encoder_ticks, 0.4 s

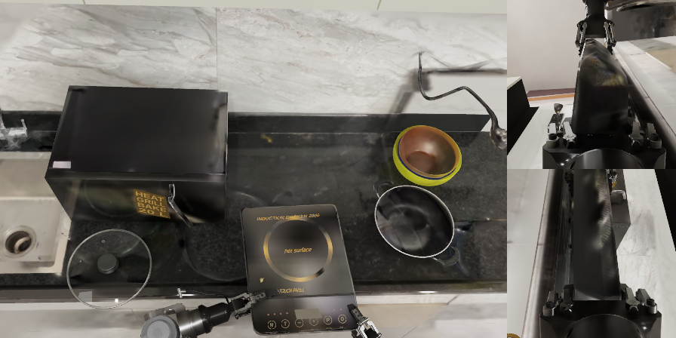R joints -123 52 60 116 -60 29 34, 338 -303 69, 86 50 7, -9 2 100, 54. L joints 56 -56 9 -114 64 -27 -2, 365 -124 67, 31 -95 5, 10 -2 -100, 63. Camera 3 -1 1250, 53 -6 -85, -3 -100 5
650,2640,2733,3371,1363,2376,2434,54,2687,1415,2152,747,2777,1738,2024,63

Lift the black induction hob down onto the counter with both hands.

638,2601,2706,3350,1385,2356,2431,40,2681,1424,2178,765,2752,1749,2030,40
